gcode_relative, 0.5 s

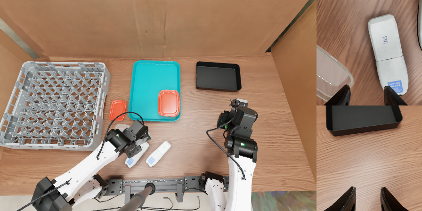R 286 -341 234, 68 -22 -70, -29 -96 2, 21. L 185 92 114, 11 -2 -99, -85 -51 -8, 34. Camera 54 -33 945, 37 0 -93, -4 -100 -1

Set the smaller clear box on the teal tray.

T1 G91 G1 X0.0 Y0.0 Z0.0 A0.0 B0.0 C0.0 S22.3
T2 G91 G1 X3.9 Y40.6 Z1.4 A3.0 B-4.8 C-18.4 S34.4
